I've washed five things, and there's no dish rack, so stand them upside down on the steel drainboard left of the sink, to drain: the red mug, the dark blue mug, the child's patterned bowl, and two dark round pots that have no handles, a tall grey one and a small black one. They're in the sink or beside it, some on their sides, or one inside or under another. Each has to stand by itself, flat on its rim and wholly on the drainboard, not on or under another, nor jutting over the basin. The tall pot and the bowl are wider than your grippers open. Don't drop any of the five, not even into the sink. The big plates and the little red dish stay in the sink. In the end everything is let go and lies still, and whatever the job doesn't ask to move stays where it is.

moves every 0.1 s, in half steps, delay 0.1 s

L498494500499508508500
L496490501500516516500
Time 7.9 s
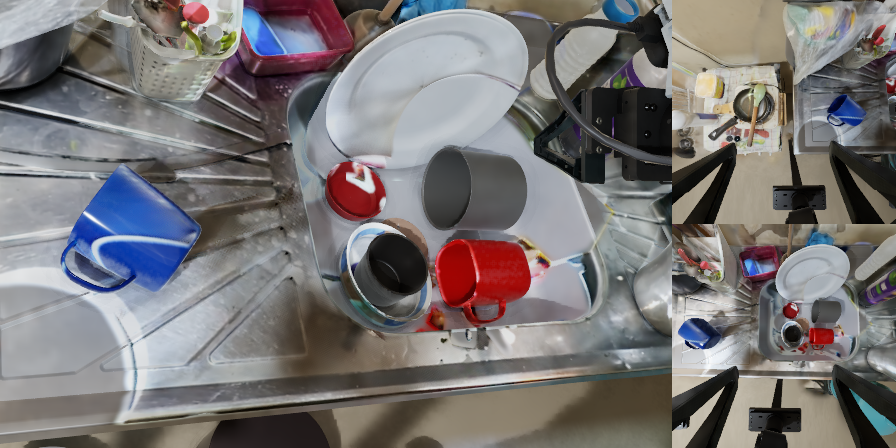C552 R601606344490589545597498525098 L471599310486587548597503523099

L501480504499528532500
L505472507499536544500
L524472512499544557500
L538474514500546565500
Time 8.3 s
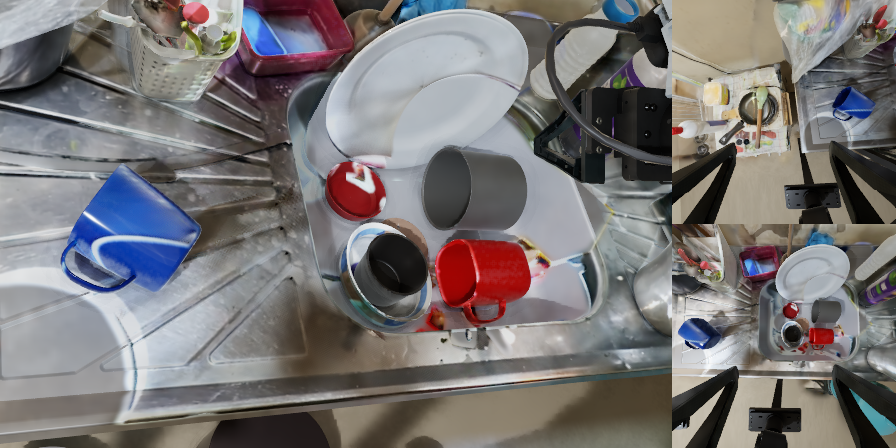C552 R601606344490589545597498525098 L473599311481586548598517508099

L560492515498546566500
L570508517494544568500
L581530523488544567500
L589542528486544567500
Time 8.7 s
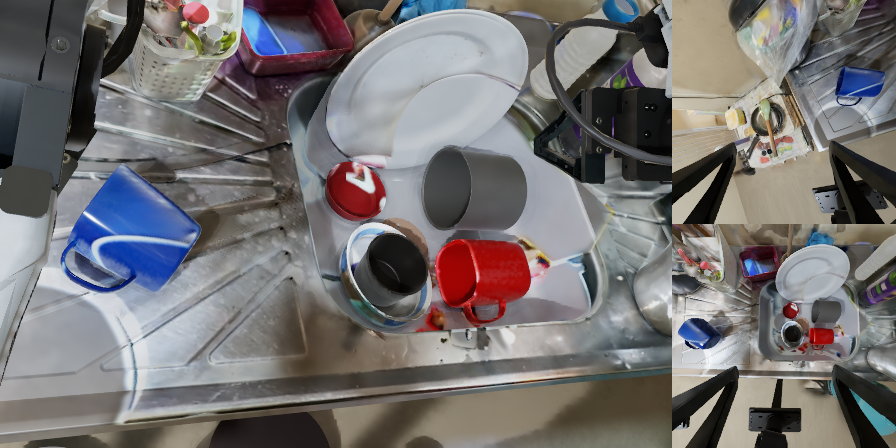C552 R601606344490589545597498525098 L487602313474582550589541479099

L594554531480544566500
L595568537476544565500
L595580537469546566500
L592584533468548566500
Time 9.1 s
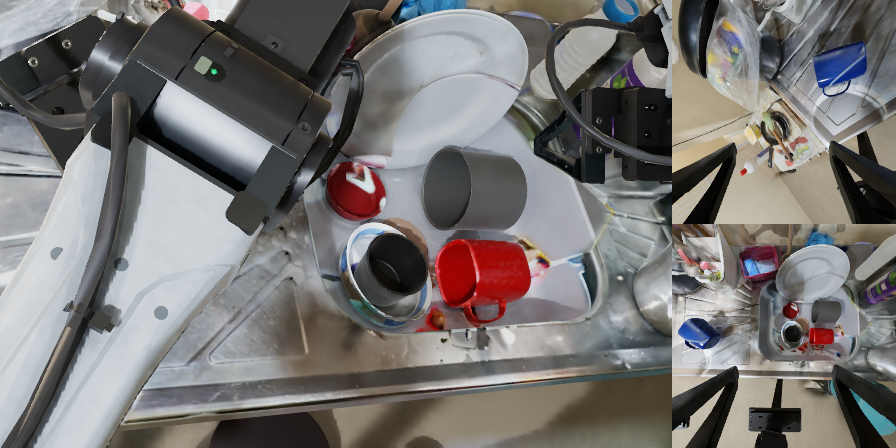C552 R601606344490589545597498525098 L507613317465580548562558448099

L586580530464550563500
L581580529462552563500
L573574527460554561500
L568564529459558558500
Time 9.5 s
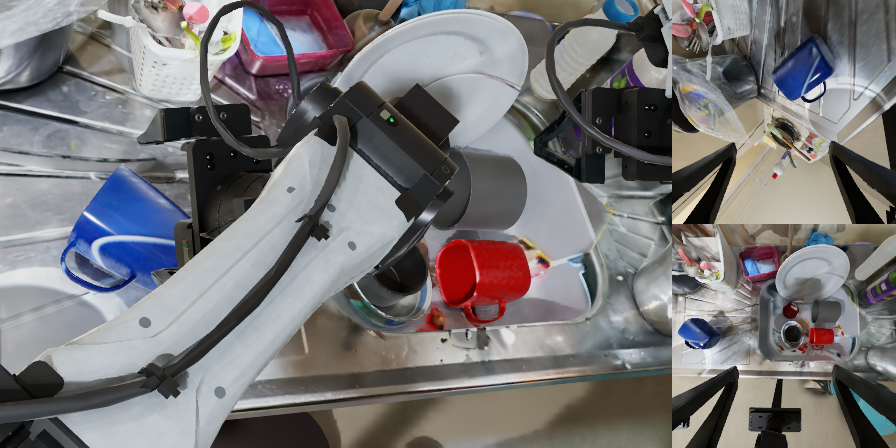C552 R601606344490589545597498525098 L524630321454578542527557422099

L558554529457560554500
L546552527456560552500
L529548521454558550500
L520544517454556546500
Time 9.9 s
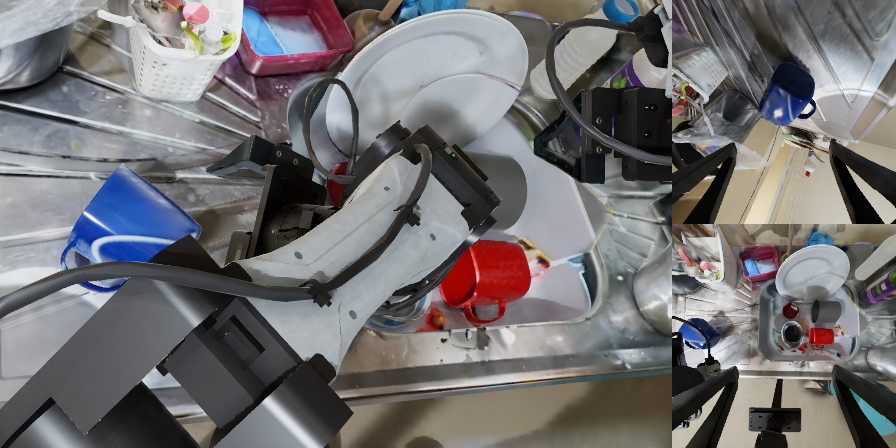C552 R601606344490589545597498525098 L534642325448576538491540409099

L510530514464546537500
L504520511473536530500
L501508508482524522500
L499502506489516519500
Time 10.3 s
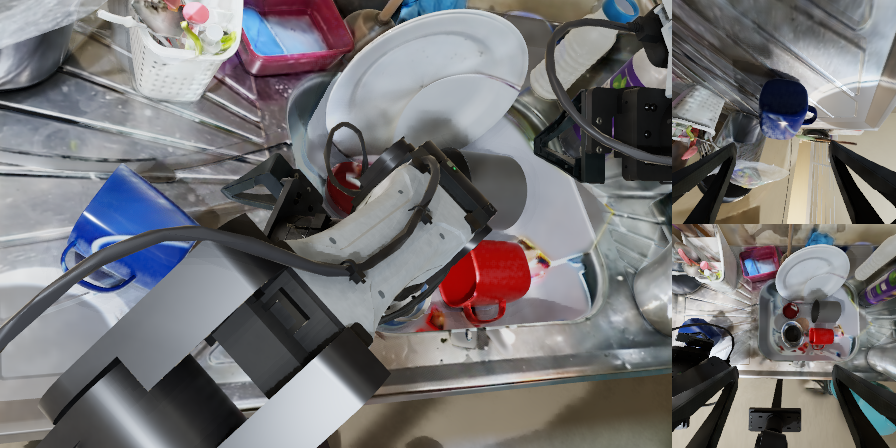C552 R601606344490589545597498525098 L536648327445576536469522407099

L497498504494512515500
L497494504494510513500
L496494501496508512500
L496494501496506512500
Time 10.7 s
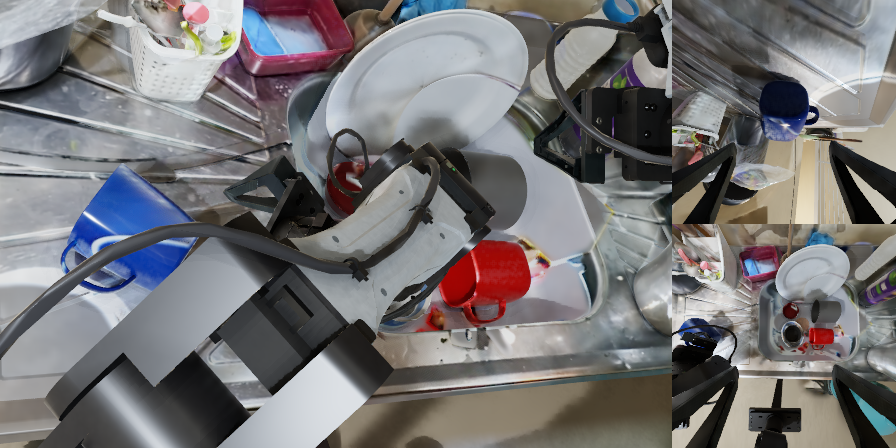C552 R601606344490589545597498525098 L536648328445575536466519408099

L496494501496506512500
L496496499496504510500
L494498497495504509500
L491498493495502507500
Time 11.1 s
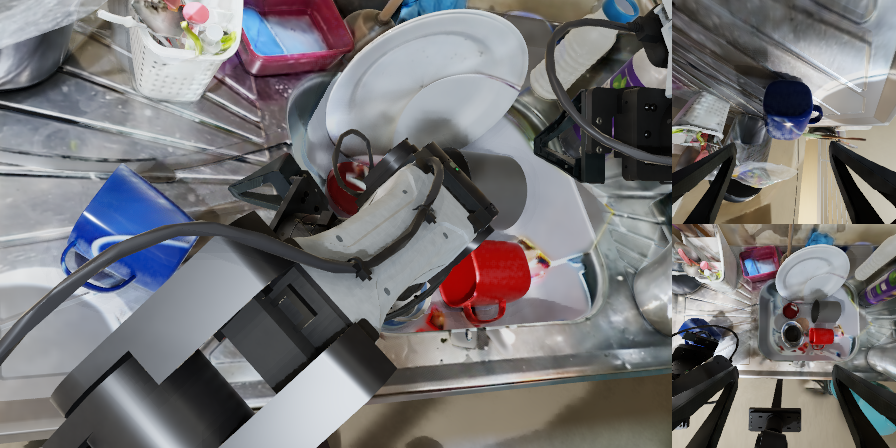C552 R601606344490589545597498525098 L537648329444574538463519409099

L493498493495500505500
L495498495
L497498495
hold
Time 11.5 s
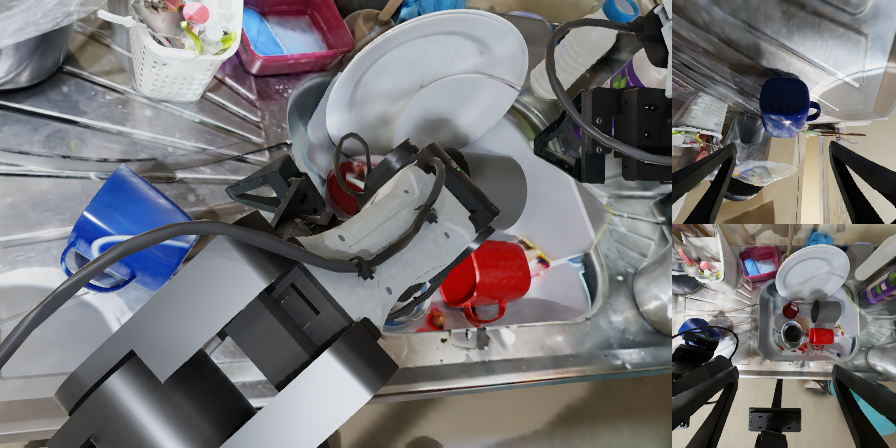C552 R601606344490589545597498525098 L536648328443573537462516409099

hold
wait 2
L503510507500504498500
L504518513499506496500
L497532522499508496500
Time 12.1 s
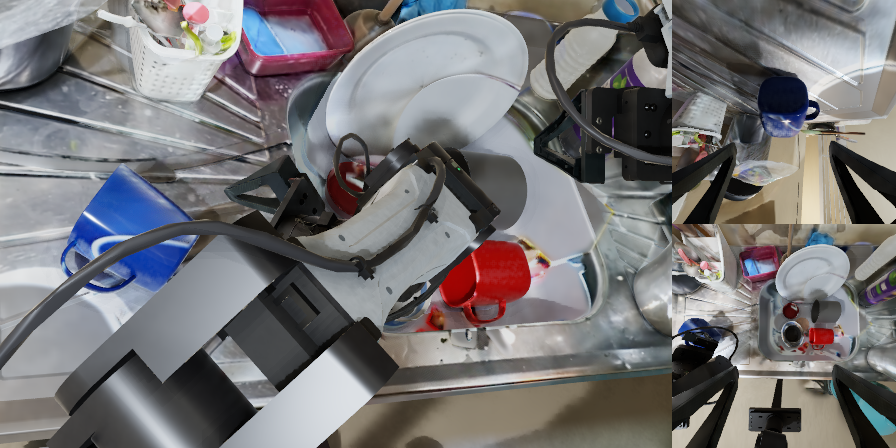C552 R601606344490589545597498525098 L536648328442573536462515409099

L487546528499508496500
L473556528498504498500
L463558529
L466550525501498496500
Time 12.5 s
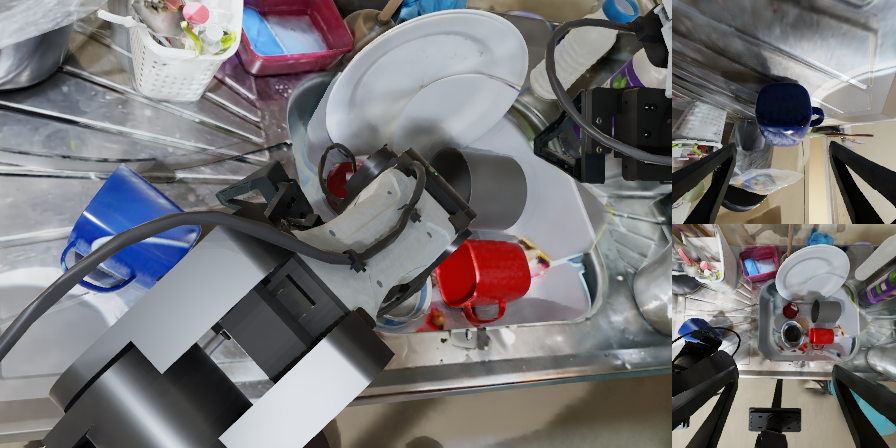C552 R601606344490589545597498525098 L532654330443574536458512410099

L473542518500498498500
L485526516
L490522511
L491518507
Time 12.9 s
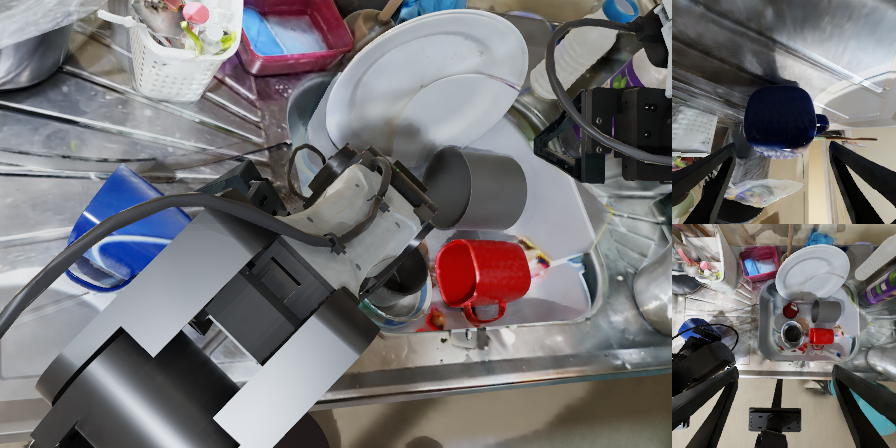C552 R601606344490589545597498525098 L530657331442574535459511409099

L491516507
L491514507
L491512507
L491512507500498498460
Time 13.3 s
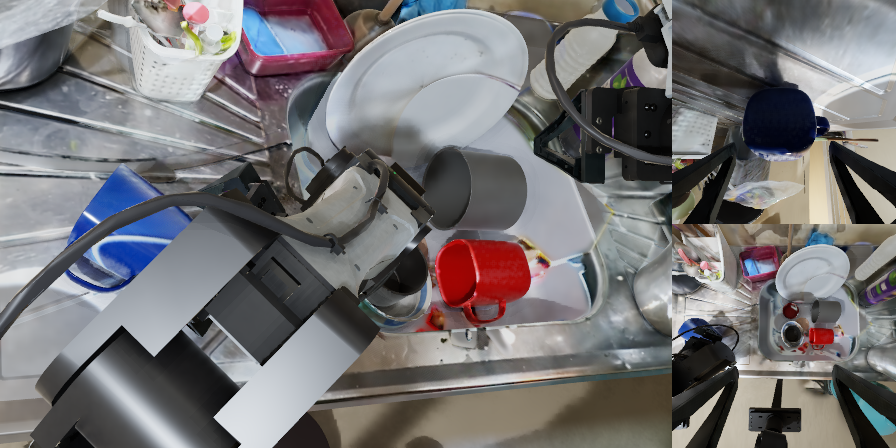C552 R601606344490589545597498525098 L529658331443574535459511410099

L493508507500498498460
L499504506500500498460
L502506502501500496460
L504510499499498494460
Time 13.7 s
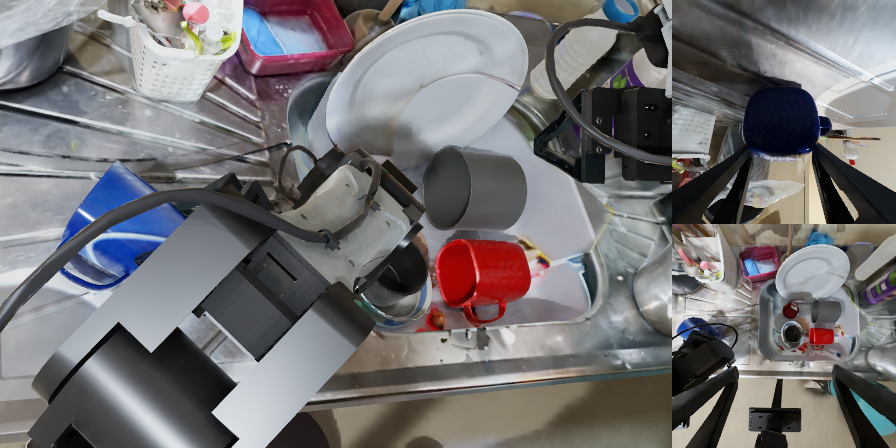C552 R601606344490589545597498525098 L528658332441572536458511410062

L506510499497498491460
L507512497497498491460
L507512497497498491460
L507510497497498491490
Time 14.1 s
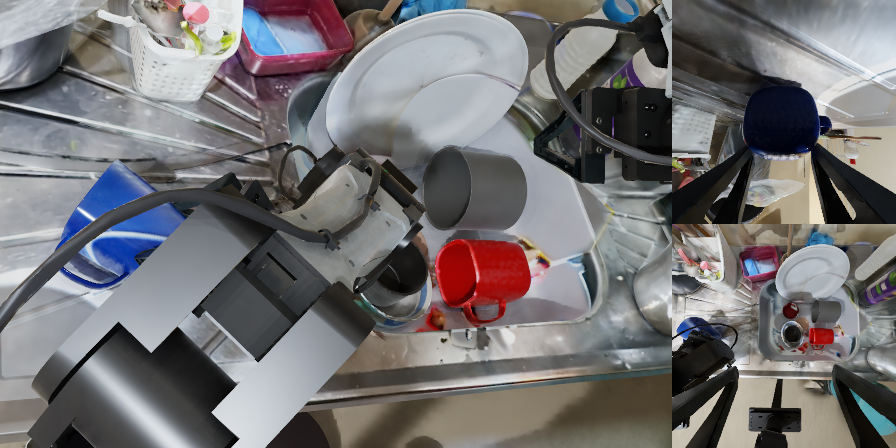C552 R601606344490589545597498525098 L528658332441572536458511410061

L507510497497498491490
L507510497497498491490
L507510497497498493490
L507510497497498493490
L507510497499498492490
L507512497497498491490
L507510497497498491490
L507510497497498491490
L507510497497498491490
L507510497497498491535
L507510497497498493535
L507510497499498494529
L502502498
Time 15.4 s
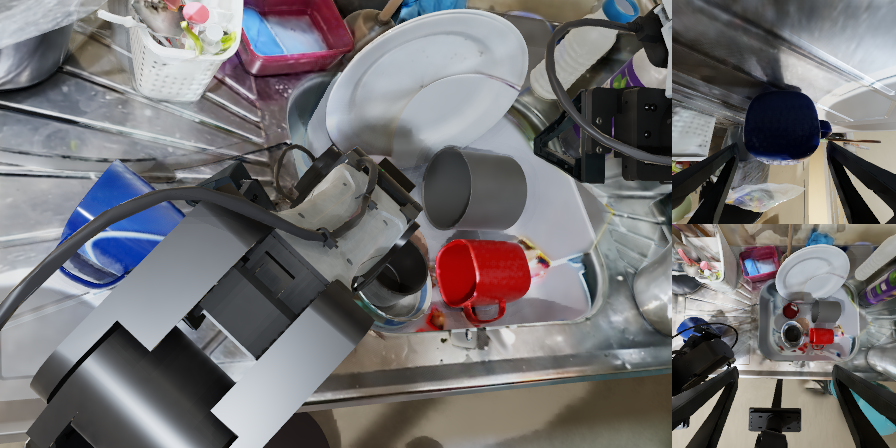C552 R601606344490589545597498525098 L528659332443574535459512409094

hold
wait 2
L497498493496500501500
L496500487491500503500
L493504477475502502500
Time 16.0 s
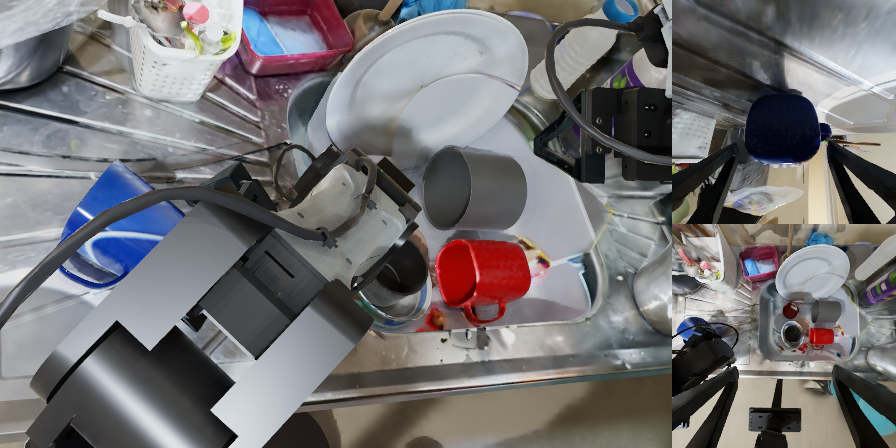C552 R601606344490589545597498525098 L529660332444575535460512409094

L489504466461502504500
L488502472443500501500
L489498482432496497500
L490496498440496497500
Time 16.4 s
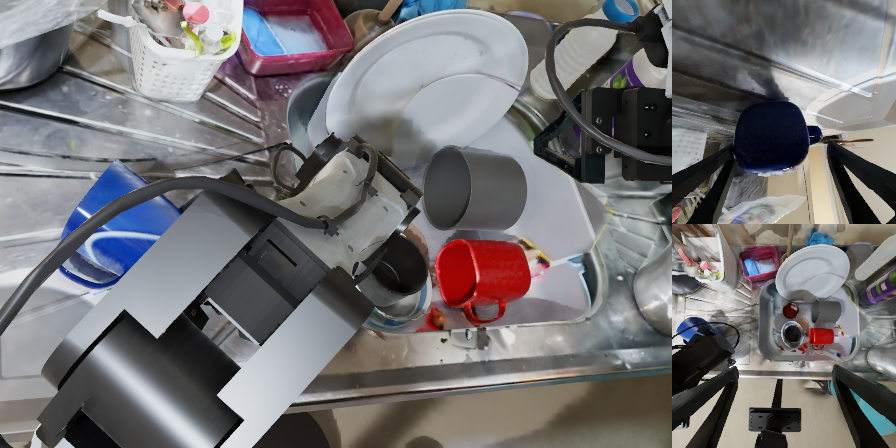C552 R601606344490589545597498525098 L528661331444580523460498408094

L490496502448496496500
L493496495464498498500
L497494493476500500500
L494492485482502501500
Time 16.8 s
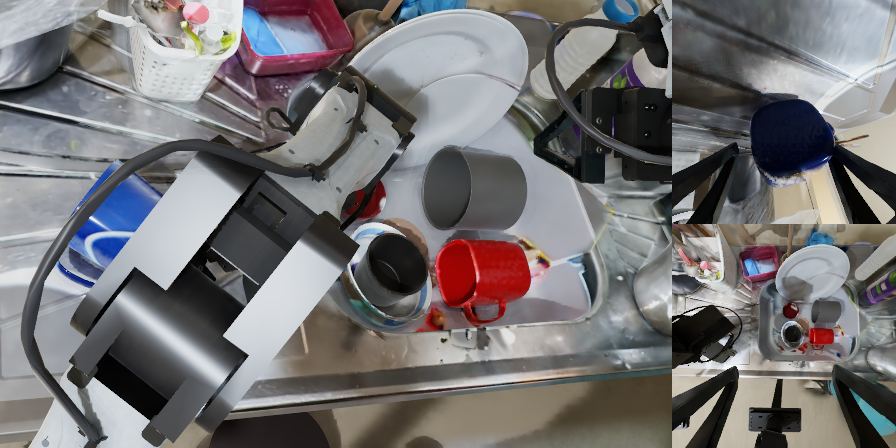C552 R601606344490589545597498525098 L528662336447585506463484408094

L494492485486502502500
L494492485487502504500
L494492487489502504500
L494492489490502502500
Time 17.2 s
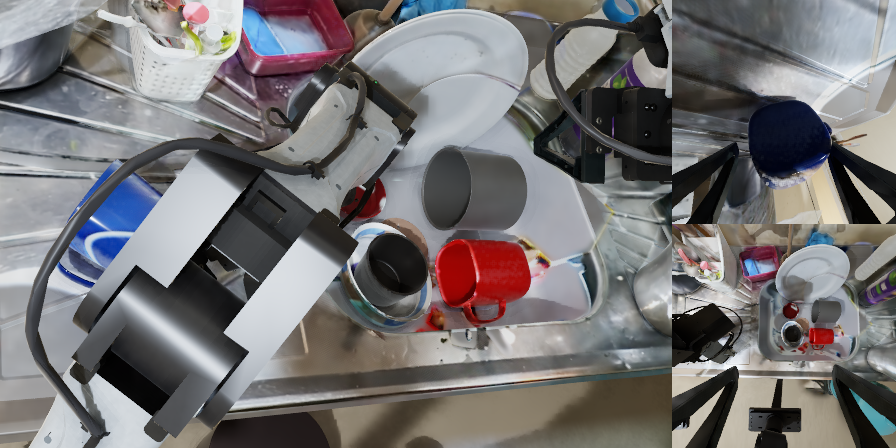C552 R601606344490589545597498525098 L528662336447585504463481409094

L495492491491502503500
L495492491491502503500
L495496493493500503500
L497498495
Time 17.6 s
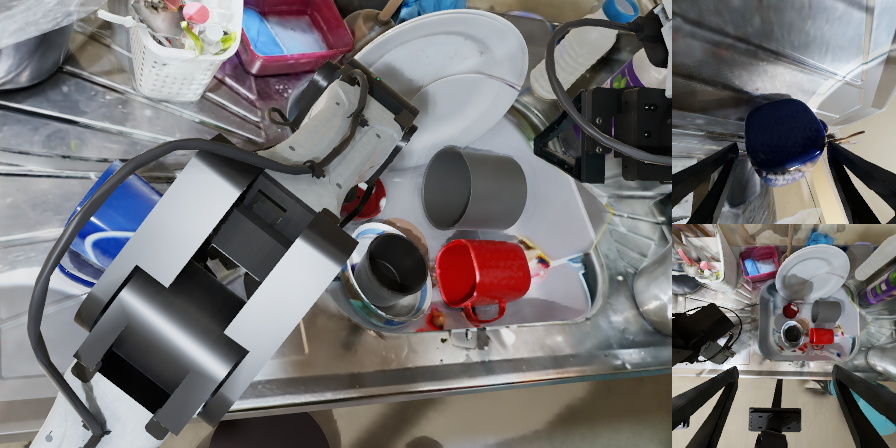C552 R601606344490589545597498525098 L528661335447585502463479410094

hold
hold
hold
hold
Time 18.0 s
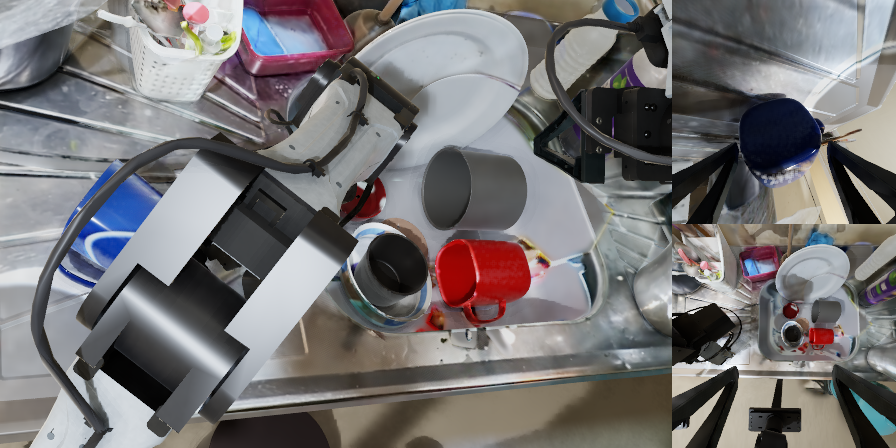C552 R601606344490589545597498525098 L528661334446584500463476410094

hold
L499504504500502498500
L497506506
L489512506496504499500
L485520508
L483522507496502499500
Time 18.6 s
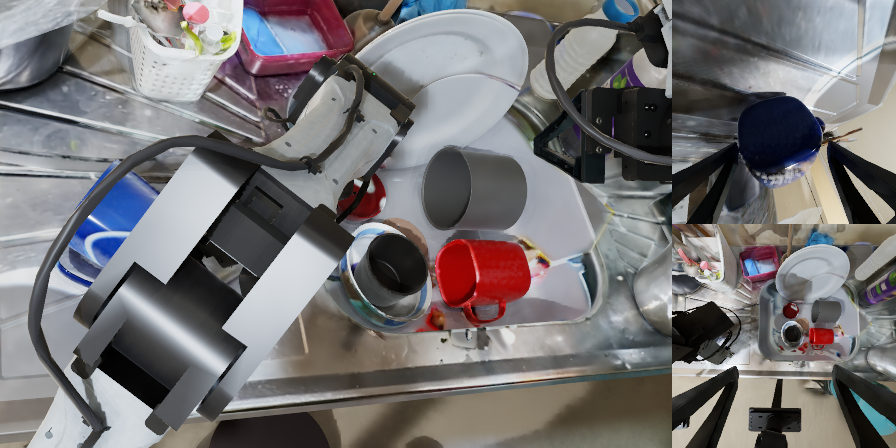C552 R601606344490589545597498525098 L526661335446584499462475411094

L483526505496502499500
L490526502
L496524501498502500500
L502520502
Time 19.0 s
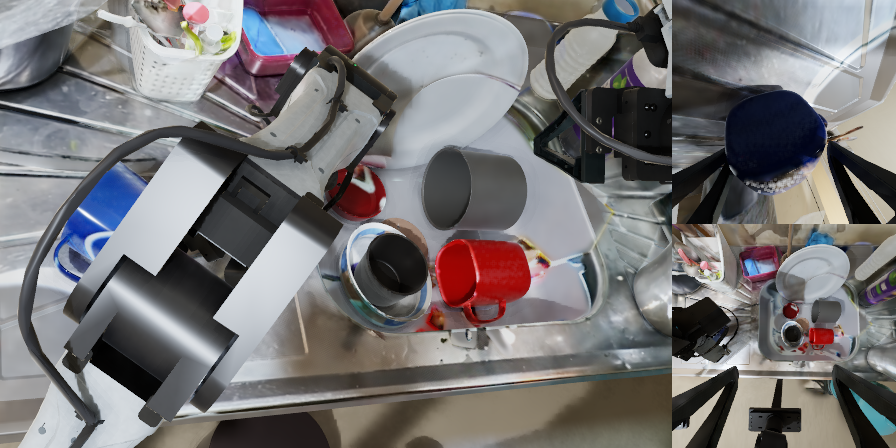C552 R601606344490589545597498525098 L523662335446584497462473412094

L503518505
L503516505502500498460
L503514505502500498460
L502512502502500500460
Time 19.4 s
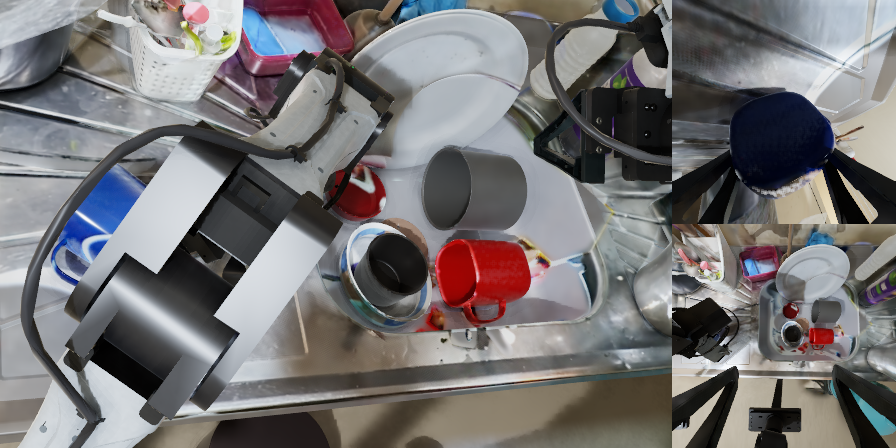C552 R601606344490589545597498525098 L523662335446584497462472412079

L502512502502500500460
L502512502502500500460
L502512502
L502512502
L502512502
L502512502
L502512502
L502512502
L502512502
L502512502
L502512502
L502512502
L502512502
L500504498500500500490
L499498494498498500490
L500480498503494496490
L502464502509488493490
L500446514525474482490
L498428528541460472490
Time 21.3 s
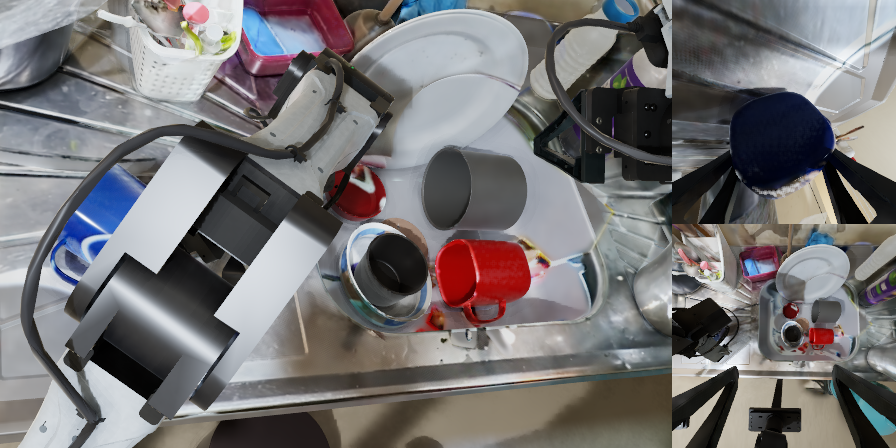C552 R601606344490589545597498525098 L523662335446584497463472411078

L488418539557446460490
L482412548568438454490
L477414545572434453490
L477422545574432453490
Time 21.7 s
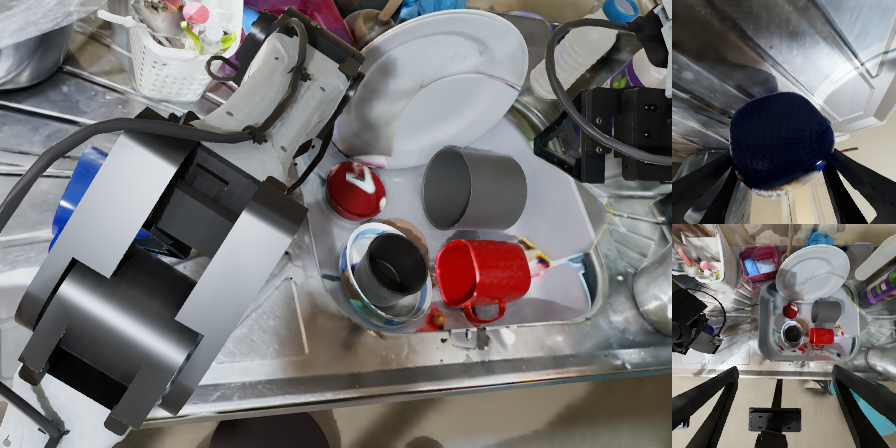C552 R601606344490589545597498525098 L519657339459591502483494402078

L479432545574432453490
L480436550576432453490
L482434554578430451490
L483430558581430450490
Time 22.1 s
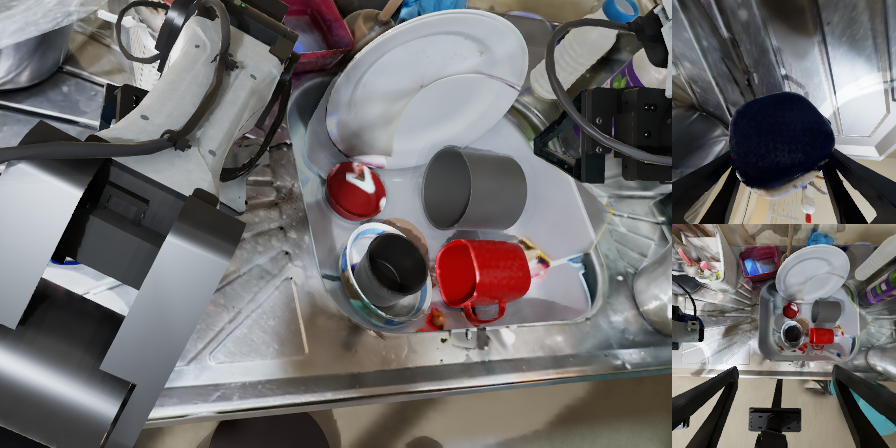C552 R601606344490589545597498525098 L512654340472595516515520403078

L485426560583428450490
L485424560585428448490
L486422563587428449490
L484420562589428449490
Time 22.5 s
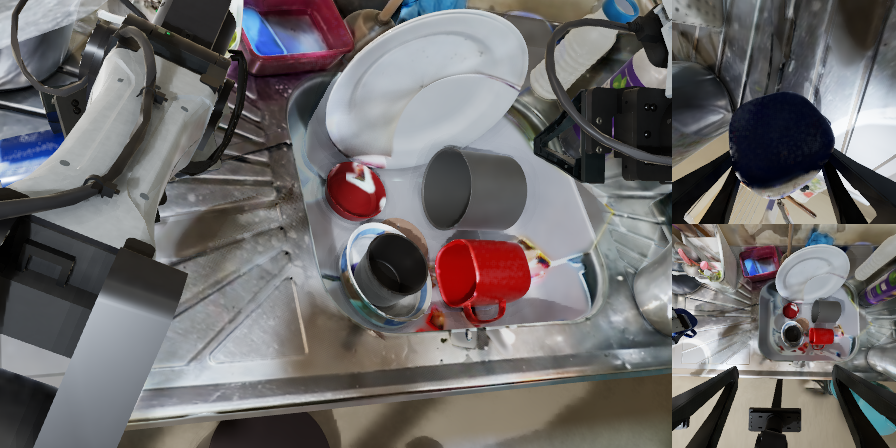C552 R601606344490589545597498525098 L507654341480592533550538422078

L484416564591426449490
L484412564593426448490
L482408562593424448490
L479404559595424448490
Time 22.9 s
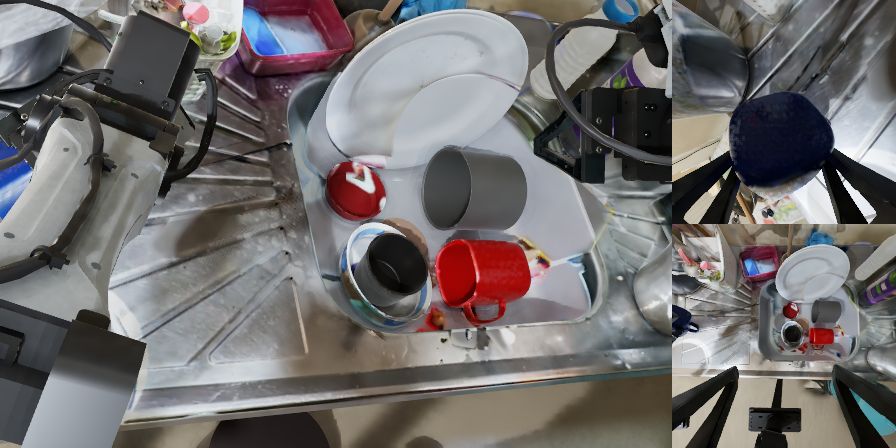C552 R601606344490589545597498525098 L504655342482584551578544455078

L475404557597422450490
L474404553597420450490
L477404547596420452490
L479406541596422452490
